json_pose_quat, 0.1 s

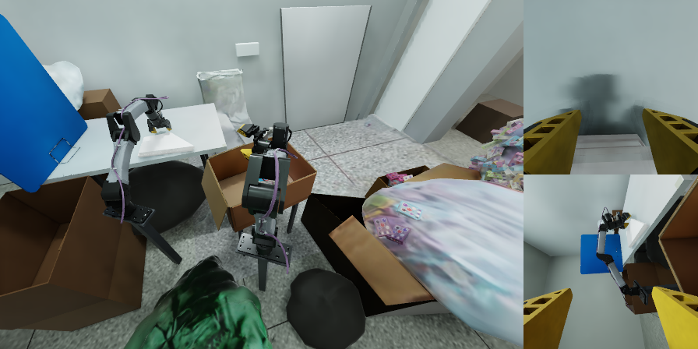R 315 -130 252, 22 97 -9, -2 -9 -100, 93. L 557 520 34, 31 19 -93, 56 -83 2, 71. Camera -260 -366 715, 66 17 -74, 26 -97 1
{"right": {"position": [0.315, -0.130, 0.252], "rotation": [0.670, -0.734, 0.080, -0.077], "gripper": 0.093}, "left": {"position": [0.557, 0.520, 0.034], "rotation": [0.047, -0.939, -0.288, -0.181], "gripper": 0.071}}

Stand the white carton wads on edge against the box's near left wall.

{"right": {"position": [0.314, -0.130, 0.252], "rotation": [0.671, -0.734, 0.080, -0.076]}, "left": {"position": [0.541, 0.516, 0.003], "rotation": [0.044, -0.945, -0.292, -0.141]}}
